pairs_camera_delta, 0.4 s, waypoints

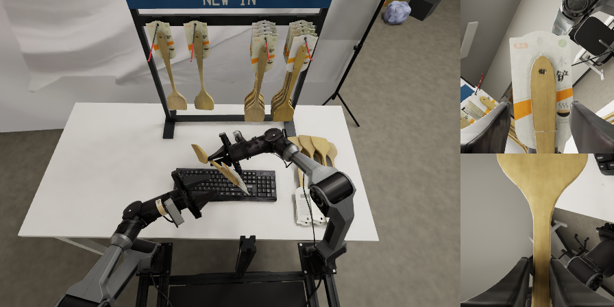R -60 26 873, -92 32 22, 38 83 40, 15. L -58 93 713, 93 -38 -2, 35 83 43, 50. Camera 1016, 0 -51 -86

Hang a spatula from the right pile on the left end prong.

R: position x=-2 y=-5 z=+4 rotation rx=-0.2 ry=+0.4 rz=+1.1 grip=-15 | L: position x=+0 y=+0 z=+0 grip=-1
